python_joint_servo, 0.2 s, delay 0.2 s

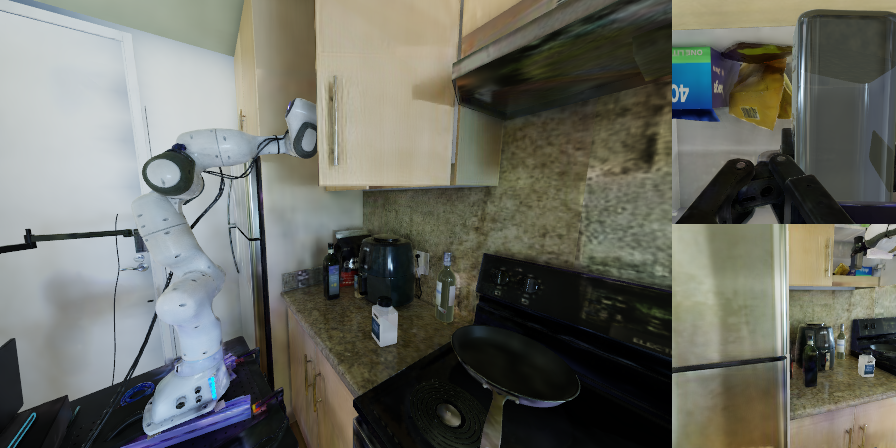R joints -29 -19 13 -102 17 158 -13, 618 -139 750, 94 -18 -28, 19 98 2, 53. Camera -41 -739 563, 61 78 -14, 79 -61 -1
arm.servo_j([-0.514, -0.337, 0.233, -1.774, 0.303, 2.751, -0.231])
arm.gripper.move(0.053)

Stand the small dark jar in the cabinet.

arm.servo_j([-0.509, -0.300, 0.218, -1.727, 0.333, 2.735, -0.295])
arm.gripper.move(0.014)
